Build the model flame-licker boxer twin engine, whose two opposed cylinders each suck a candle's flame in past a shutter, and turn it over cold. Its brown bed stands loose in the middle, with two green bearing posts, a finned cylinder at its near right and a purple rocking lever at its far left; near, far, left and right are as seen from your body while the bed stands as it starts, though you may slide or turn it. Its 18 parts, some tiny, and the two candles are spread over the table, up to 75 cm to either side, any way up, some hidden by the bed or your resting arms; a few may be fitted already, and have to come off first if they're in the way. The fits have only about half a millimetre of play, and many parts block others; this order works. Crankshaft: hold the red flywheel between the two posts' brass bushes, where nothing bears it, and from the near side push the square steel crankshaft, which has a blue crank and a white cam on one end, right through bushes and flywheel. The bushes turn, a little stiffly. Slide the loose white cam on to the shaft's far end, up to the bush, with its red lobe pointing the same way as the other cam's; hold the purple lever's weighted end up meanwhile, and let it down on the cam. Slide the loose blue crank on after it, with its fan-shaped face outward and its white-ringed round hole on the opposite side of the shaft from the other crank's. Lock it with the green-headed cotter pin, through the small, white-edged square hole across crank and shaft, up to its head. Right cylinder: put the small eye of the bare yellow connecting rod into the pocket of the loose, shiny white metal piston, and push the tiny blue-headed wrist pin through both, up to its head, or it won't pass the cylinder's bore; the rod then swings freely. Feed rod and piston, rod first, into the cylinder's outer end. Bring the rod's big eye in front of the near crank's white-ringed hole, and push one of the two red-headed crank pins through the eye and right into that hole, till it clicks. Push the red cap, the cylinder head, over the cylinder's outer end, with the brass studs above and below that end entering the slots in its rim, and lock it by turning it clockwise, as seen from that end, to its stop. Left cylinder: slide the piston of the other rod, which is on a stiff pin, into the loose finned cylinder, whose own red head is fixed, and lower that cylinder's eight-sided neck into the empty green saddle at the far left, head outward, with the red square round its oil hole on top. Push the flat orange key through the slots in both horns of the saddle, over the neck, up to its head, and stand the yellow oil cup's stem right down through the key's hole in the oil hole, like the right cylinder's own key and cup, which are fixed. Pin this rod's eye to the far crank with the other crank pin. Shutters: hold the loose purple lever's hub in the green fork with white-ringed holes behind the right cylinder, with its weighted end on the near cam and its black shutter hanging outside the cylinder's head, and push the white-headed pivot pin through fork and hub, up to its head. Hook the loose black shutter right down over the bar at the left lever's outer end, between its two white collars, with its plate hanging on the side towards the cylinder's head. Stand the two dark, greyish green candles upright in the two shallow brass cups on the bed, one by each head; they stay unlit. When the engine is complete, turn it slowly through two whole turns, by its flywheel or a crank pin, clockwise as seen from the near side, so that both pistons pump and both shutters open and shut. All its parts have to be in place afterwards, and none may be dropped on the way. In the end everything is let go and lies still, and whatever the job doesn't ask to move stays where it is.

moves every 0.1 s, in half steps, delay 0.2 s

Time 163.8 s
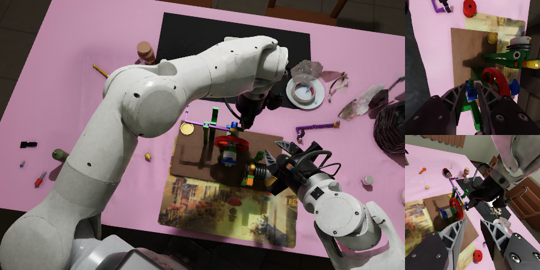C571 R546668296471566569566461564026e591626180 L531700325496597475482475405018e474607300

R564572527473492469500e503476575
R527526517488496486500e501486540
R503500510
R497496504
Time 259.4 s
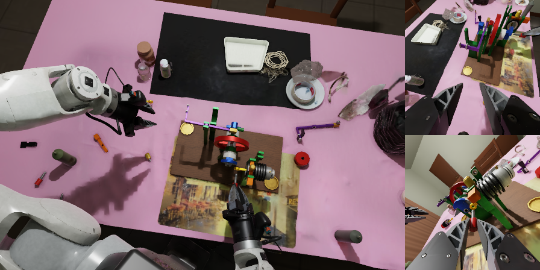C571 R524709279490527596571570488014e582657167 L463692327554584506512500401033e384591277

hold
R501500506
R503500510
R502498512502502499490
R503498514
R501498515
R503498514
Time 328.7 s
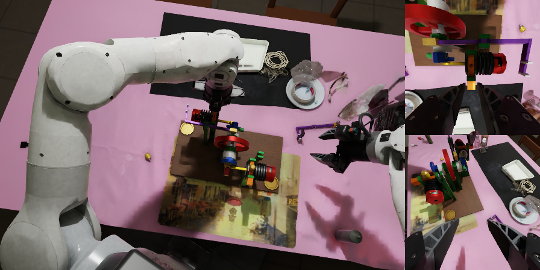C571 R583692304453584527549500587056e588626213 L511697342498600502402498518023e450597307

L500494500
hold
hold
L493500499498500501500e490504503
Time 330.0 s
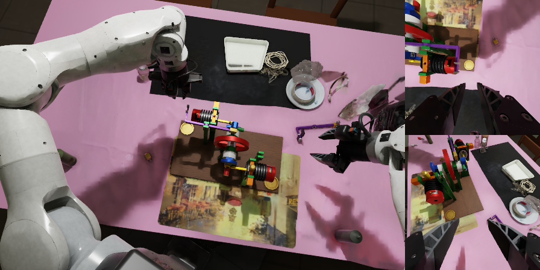C571 R583692304453584527549500587056e588626213 L480692346501599487400502507023e418609310

hold
hold
hold
hold
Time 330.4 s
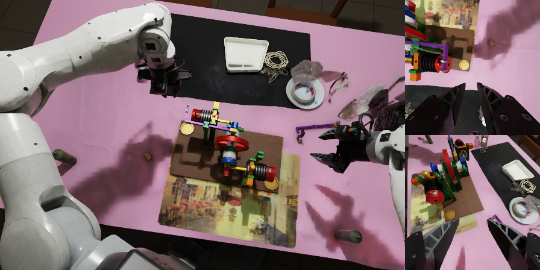C571 R583692304453584527549500587056e588626213 L475692347502599486400503505023e412612308

L497510495497498499500e497506499
L490534481487494498500e492520502
L480566461472486494500e485540501
L466592443462478493500e478558500
L451608433455470492500e468568494
L442612424452464491500e464572487
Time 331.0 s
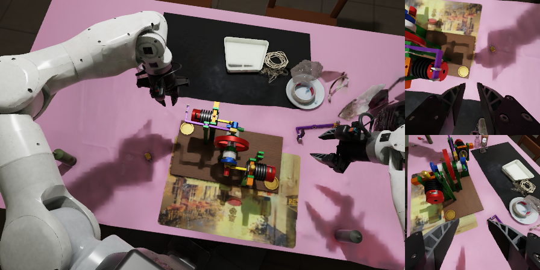C571 R583692304453584527549500587056e588626213 L472703340507595471400507497023e409619308

L431608425453460493500e458570481
L425598426457460495500e457562475
L424584434463460499500e461550473
L430568444470464502500e464538474
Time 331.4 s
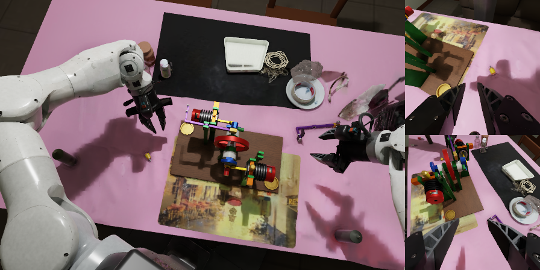C571 R583692304453584527549500587056e588626213 L460724324524581446405507469023e402631305

L442548458479472502500e473528478
L462528475487482500500e483516484
L485512492496492500500e493506495
L496504502
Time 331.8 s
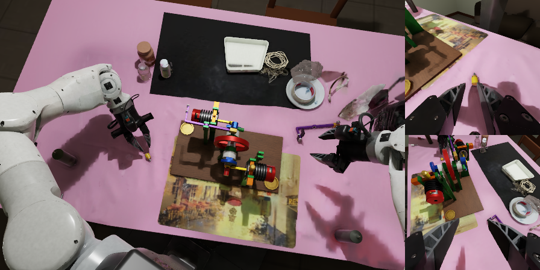C571 R583692304453584527549500587056e588626213 L449734315535571439413500450023e396637301

hold
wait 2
L504508495
L506514490
L505512488
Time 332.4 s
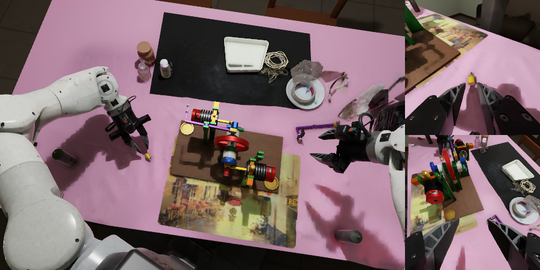C571 R583692304453584527549500587056e588626213 L449735315536571440414500449023e396638301

L507512487
L507514487
L506512486
L504510486
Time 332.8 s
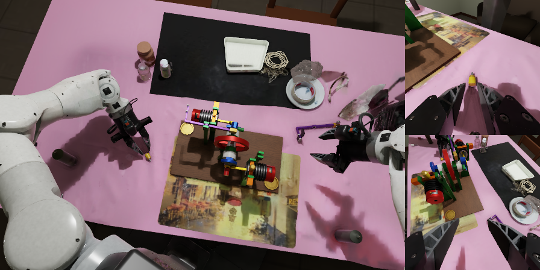C571 R583692304453584527549500587056e588626213 L450737314536571440414500449023e396639301

L505510488
L504508491
L504506491
L502504495
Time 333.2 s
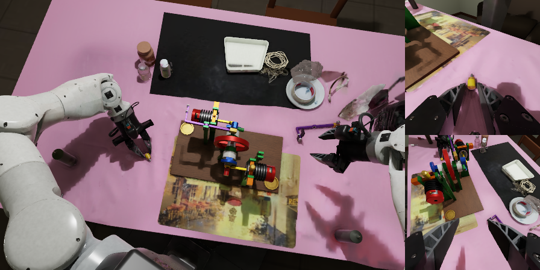C571 R583692304453584527549500587056e588626213 L450739312536571440414500449023e396639301

L500502496
L501500497498500501477
L501500497498500501477
L501500497500500500485
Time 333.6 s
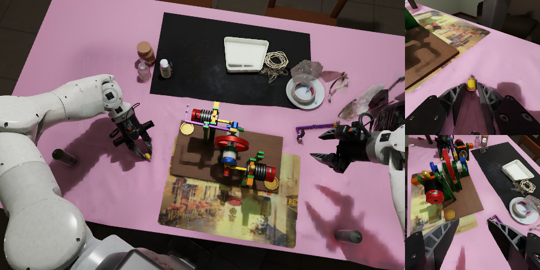C571 R583692304453584527549500587056e588626213 L451739311535571439414500449016e396639301

L500502500500500500485
L500500500500500500485
L500500500
hold
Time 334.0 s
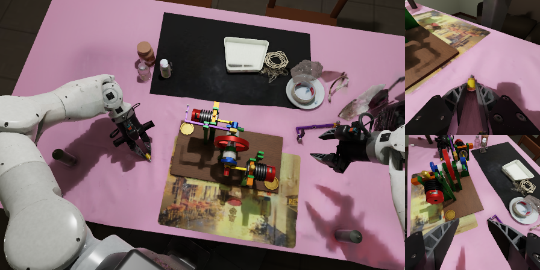C571 R583692304453584527549500587056e588626213 L451739311535571439414500449015e396639301

L499494498
L499486498
L500476500
L503470501
L503468501
L503480501
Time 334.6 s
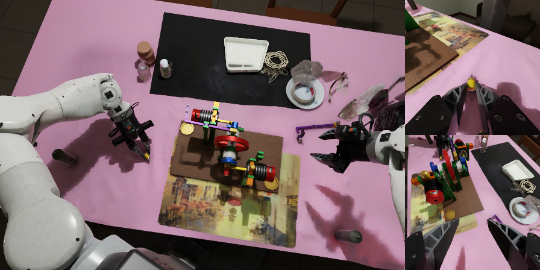C571 R583692304453584527549500587056e588626213 L450736311535571439414499450015e395638300

L503492501
hold
hold
L512488501501504502490e504496503
